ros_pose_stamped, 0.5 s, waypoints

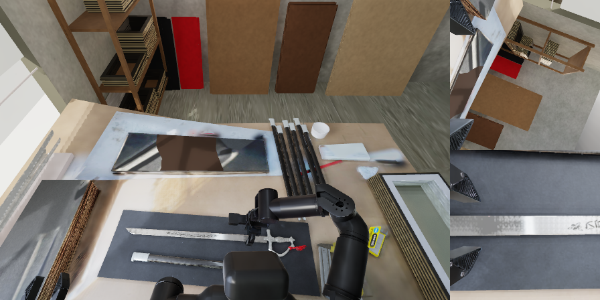R 361 -35 49, 1 14 -99, 100 -1 1, 61. L 99 600 401, 100 7 0, 6 -93 37, 103. Camera -45 55 1185, 65 3 -76, 5 -100 0
right_pose: {position: {x: 0.3609, y: -0.0353, z: 0.0491}, orientation: {x: -0.710, y: -0.701, z: -0.051, w: 0.047}}
right_gripper: {position: 0.0609}
left_pose: {position: {x: 0.0986, y: 0.6005, z: 0.4014}, orientation: {x: 0.689, y: 0.157, z: 0.699, w: 0.111}}
left_gripper: {position: 0.1030}

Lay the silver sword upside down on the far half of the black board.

right_pose: {position: {x: 0.3620, y: -0.0361, z: 0.0663}, orientation: {x: -0.710, y: -0.701, z: -0.051, w: 0.045}}
right_gripper: {position: 0.0617}
left_pose: {position: {x: 0.0986, y: 0.6005, z: 0.4014}, orientation: {x: 0.689, y: 0.157, z: 0.698, w: 0.112}}
left_gripper: {position: 0.1028}
